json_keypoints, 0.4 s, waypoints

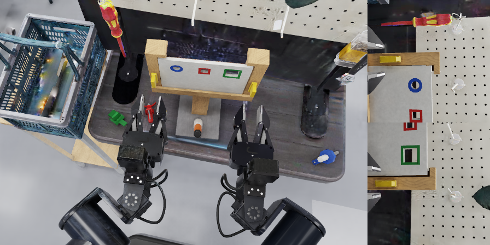R 490 -47 255, 99 10 0, 10 -99 0, 29. L 466 167 254, 99 10 -1, 10 -99 -1, 32. Camera 231 46 857, 32 7 -94, 21 -98 0
{"right": {"points": [370.2, -59.2, 255.1, 487.0, -22.5, 254.7, 492.0, -71.5, 254.7]}, "left": {"points": [346.6, 155.1, 255.2, 468.6, 141.3, 254.0, 463.4, 193.0, 254.6]}}

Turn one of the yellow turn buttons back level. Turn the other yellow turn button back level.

{"right": {"points": [413.4, -56.3, 255.8, 530.3, -19.3, 256.6, 535.3, -69.3, 256.6]}, "left": {"points": [391.0, 160.9, 255.0, 512.9, 146.2, 254.3, 508.1, 198.0, 254.4]}}
